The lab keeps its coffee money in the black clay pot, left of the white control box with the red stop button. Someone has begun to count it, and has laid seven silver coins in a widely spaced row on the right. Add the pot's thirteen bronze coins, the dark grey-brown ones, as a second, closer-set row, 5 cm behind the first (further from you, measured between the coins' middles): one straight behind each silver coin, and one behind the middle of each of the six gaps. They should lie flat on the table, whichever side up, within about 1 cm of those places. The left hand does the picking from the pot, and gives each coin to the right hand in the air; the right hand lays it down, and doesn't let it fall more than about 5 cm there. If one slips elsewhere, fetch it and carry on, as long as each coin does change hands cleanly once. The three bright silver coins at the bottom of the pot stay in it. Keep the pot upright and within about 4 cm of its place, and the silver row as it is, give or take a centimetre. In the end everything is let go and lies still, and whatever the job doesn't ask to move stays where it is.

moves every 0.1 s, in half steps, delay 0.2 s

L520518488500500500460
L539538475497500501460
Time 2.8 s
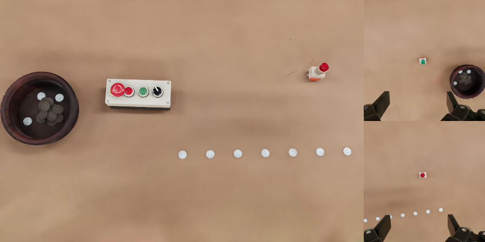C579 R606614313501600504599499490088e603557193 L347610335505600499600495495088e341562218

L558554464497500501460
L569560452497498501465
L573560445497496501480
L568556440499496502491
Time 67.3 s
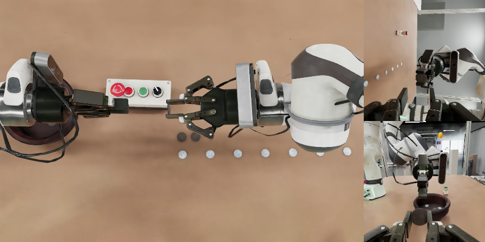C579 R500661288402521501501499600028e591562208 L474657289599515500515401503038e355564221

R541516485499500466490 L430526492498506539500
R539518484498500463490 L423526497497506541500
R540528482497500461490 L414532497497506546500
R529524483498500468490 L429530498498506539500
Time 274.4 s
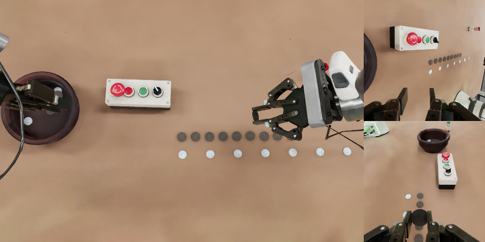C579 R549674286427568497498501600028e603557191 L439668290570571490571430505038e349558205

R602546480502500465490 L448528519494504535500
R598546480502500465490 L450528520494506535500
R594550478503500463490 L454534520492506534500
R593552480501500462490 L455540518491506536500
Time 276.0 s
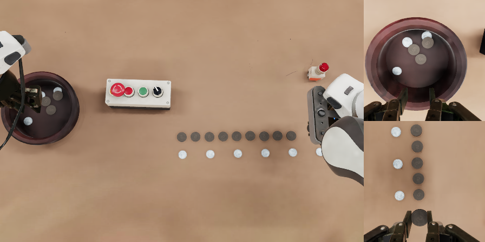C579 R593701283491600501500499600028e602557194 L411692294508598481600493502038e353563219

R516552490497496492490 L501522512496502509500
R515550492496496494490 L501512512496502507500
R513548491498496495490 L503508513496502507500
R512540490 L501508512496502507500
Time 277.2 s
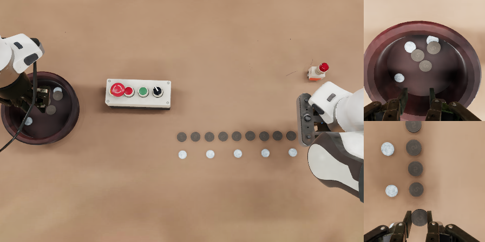C579 R596713283499600501500499600028e601560205 L410699296500597478600500501038e357567226

R506522487 L497494496
R505520489 L497494496
R505520489 L497494496
R505520489 L497494496
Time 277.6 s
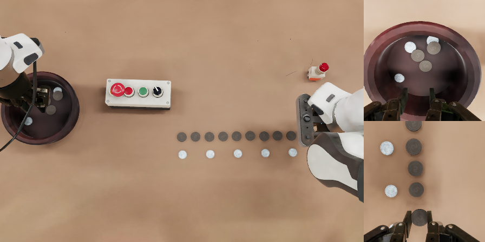C579 R597714283499600501500499600028e601560207 L410699296500597478600500501038e357567226

R505518489 L497496496
R504514493 L497498496
R502508496 L497500496
L498502495
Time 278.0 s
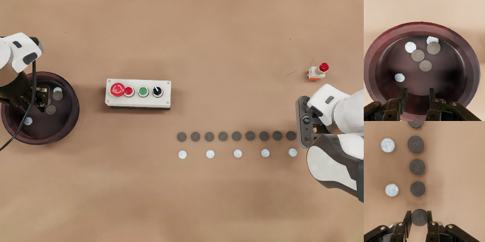C579 R597716282500600500499500600028e602561208 L410698296500598478600500501038e357567226

L498502495
R500496500 L497502496
R500496500
R500496500
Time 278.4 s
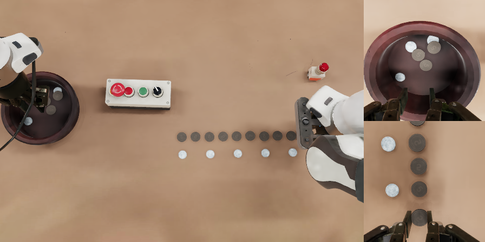C579 R597717281500600500499500600028e602561209 L410698296500598478600501501038e356567226

R500496500
R500496500
R500496500
R500496500
R500496500
R500500500 L510522512512494499500
R500506500 L516542521522490500500
R500510500 L518562522531486500500
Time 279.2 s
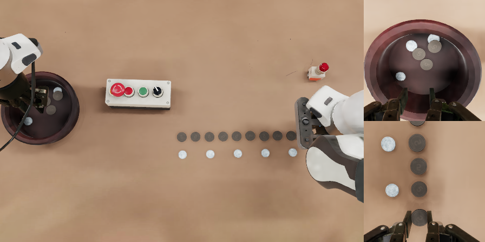C579 R597717281500600500499500600028e602561209 L410698296500598478600501501038e356567225

R498514499 L520572514533486501500
R499514497 L515558505524488501500
R499516497 L512554504515492501500
R499518497 L507548508509494500500
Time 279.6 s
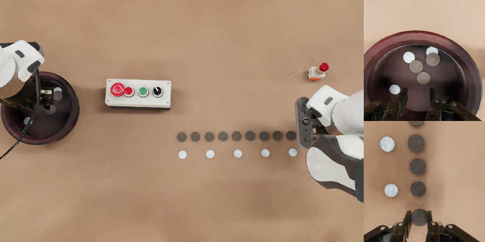C579 R597717282500600501499499600028e602561209 L412706298500600495600500508038e357567225

R499520497 L504546513509496500500
R499520497 L504546513506496501500
R499518497 L505542512
R499520497 L507536508
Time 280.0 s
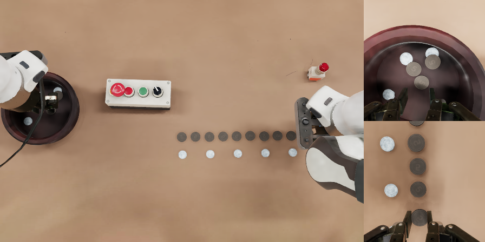C579 R597717282500600501499499600028e602561209 L412710298501600499600500510038e359567226

R498520499 L506532510
R498520499 L506528510
R500518500 L506526510
R500516500 L506524510
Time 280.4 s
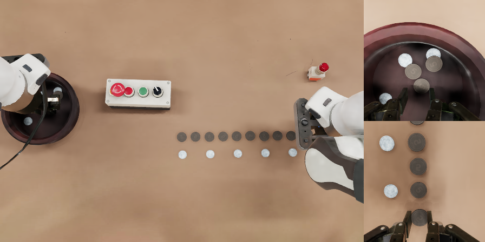C579 R597719281500600501499499600028e602562211 L412713298500600499599500510038e360569228

R499514502 L508522511
R499512502 L508520511
R499512502 L508520511
R499510502 L508520511
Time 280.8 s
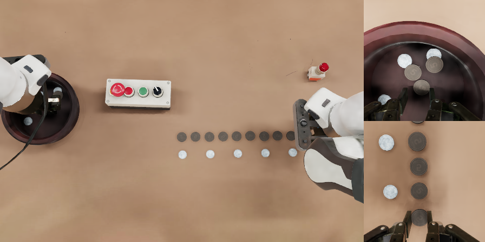C579 R597720281500600501499499600028e602562212 L412714298500600499599500510038e360569228

R499510502 L508520511
R499510502 L508520511
R501508503 L506520510
R500504504 L506520510
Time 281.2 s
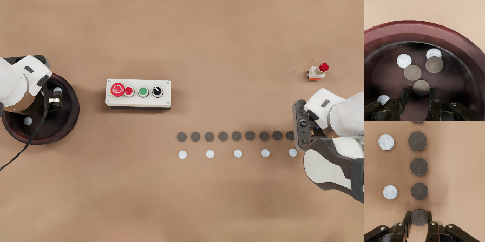C579 R597721281500600501498499600028e602562212 L412715298500600499599500510038e360570229

R500500504 L506518510
R500498504 L506514510
R500498504 L506512510
L507510513
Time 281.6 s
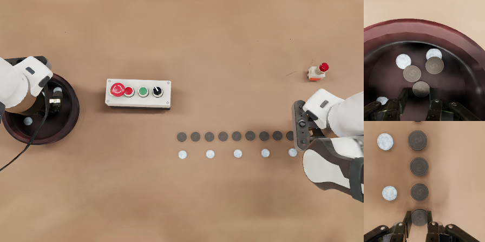C579 R597721281500600500499500600028e602563213 L412716298500600500599500511038e361570229

L506508510
L506506510
L505504507
L503504504
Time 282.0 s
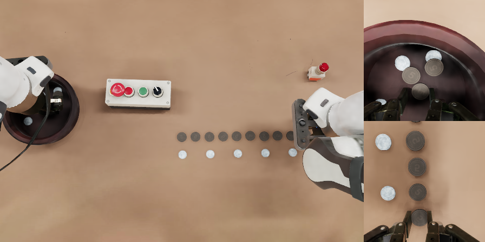C579 R597721282500600501499499600028e601563213 L413717299500600500599500511038e361571230

hold
L499504497
L499504497
L499504497
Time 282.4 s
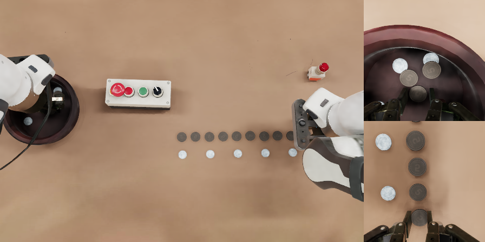C579 R597721281500600500499500600028e602563213 L413717300500600500599500511038e362571230

L499504497
L499504497
L499504497
L499504497
L499504497
R500498500500500500514 L499504497500500500462
R500498500500500500510 L499504497500500500462
R500498500500500500510 L497504496500500500462
L493504496500500500473
L493504496500500500473
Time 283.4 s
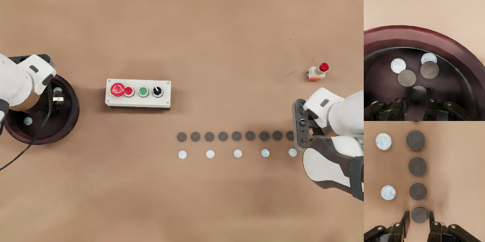C579 R597721281500600500499500600036e602563213 L414717300500600501599499511027e362571230

L493504496500500500473
L493504496
L493504496
L493504496
L493504496
L493504496
L493504496
L493504496
L493504496
L493504496
L493504496
L493504496
R500492500500500500512 L493498496
R500486500500500500512 L493494496
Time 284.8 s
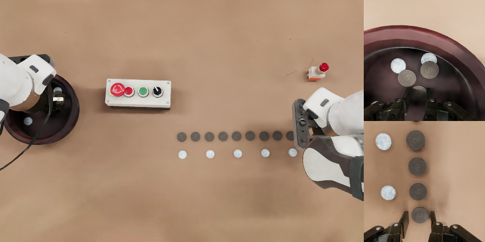C579 R597721281500600500499500600038e601563213 L414717300500600501599499511027e362571230

R500464500500500500511 L493470496500502500490
R498444499 L493446496500504500490
R499414497 L491422496500508500490
R499392497 L492400494500514500490
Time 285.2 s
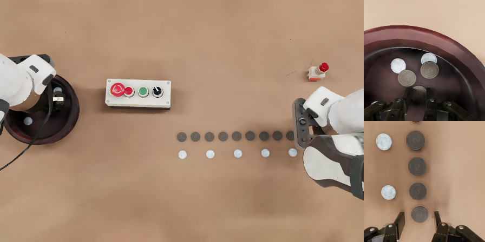C579 R597720282500600499499501600050e602562212 L414717300500600501599500511027e362571230

R491386496503500517500 L490382493500518500490
R483390494504500533500 L493376487498520499490
R467398495504498547500 L504372484498516481490
R459408497503498551500 L518372482498512463490
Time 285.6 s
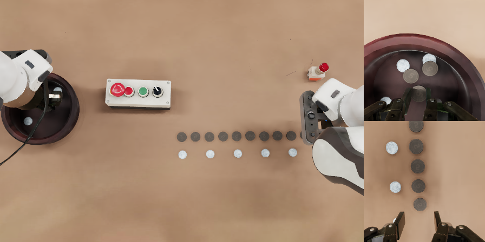C579 R597708282497600498500502600050e602559201 L413709301499600501600501506027e360568226

R442414500504498554500 L530376477498508450490
R427418503504498554500 L530382471501506445490
R410420506504498554500 L540388464502504443490
R399422510504498554500 L550394463506504443490
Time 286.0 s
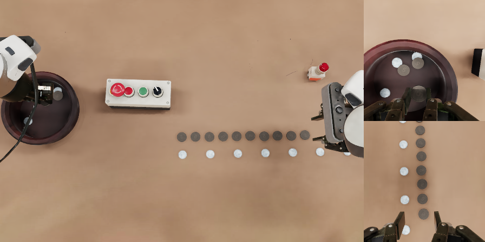C579 R591694281472596498500502600050e604557190 L418694301515599499599485502027e355563218

R398428511506500550500 L556406465506502447490
R404436512506500546500 L556418468508502453490
R417446510507500539500 L550430471507502459490
R419450511506500537500 L552434472508502462490
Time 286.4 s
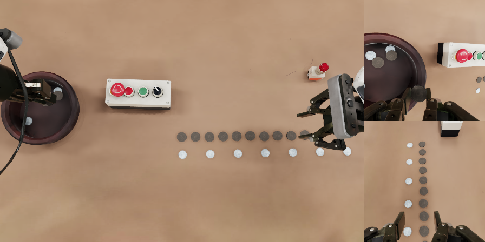C579 R576684282448586498500503600050e605557187 L426682298541591498591459503027e352560211

R416452511506500537500 L554436473508502462490
R415452513506502537500 L556436472507502459490
R412456514506502537500 L560436470507502459490
R411460516506502537500 L564436467507502459490
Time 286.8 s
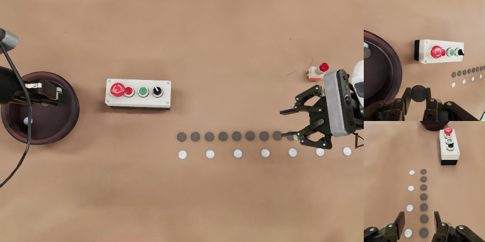C579 R561676282432573497499502600050e605557187 L436676296559581499580441503027e352559208

R411464518506502537500 L567436464507502459490
R439478519504502527500 L548444471506502470490
R438484520503502526500 L550446471506502470490
R432486524504504529500 L557446475506502465490
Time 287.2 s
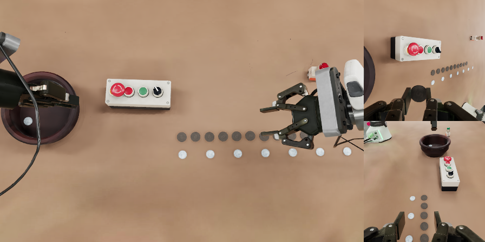C579 R548669281420560498498501600050e604557187 L446672293572569500569428503027e352559208

R416484525504504533500 L569444474507502459490
R438496525504502522500 L553454480509502469490
R435500523504502522500 L555458483507502468490
R427496526503502526500 L564456485506500465490
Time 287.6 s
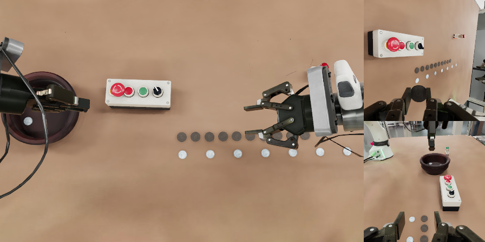C579 R537665281412548498499501600050e604557190 L453668290581559499559419503027e353559208

R413492526503504530500 L576452487507500459490
R404494526504504533500 L584452489508500457490
R402498527503504535500 L589452493509500455490
R407500525504504533500 L587452497509500455490
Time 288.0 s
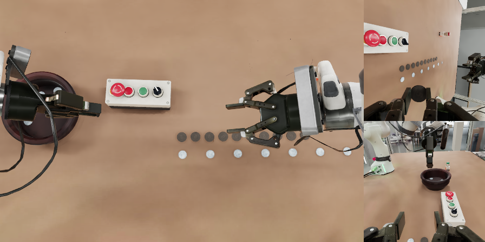C579 R528661282407536498498501600050e602557194 L460666288588548499548412504027e354560210

R409504526503504535500 L587454501510498454490
R408506528502504537500 L588454504509496451490
R417508528502504532500 L580456506509496455490
R417514528503506526500 L578456510508496457490
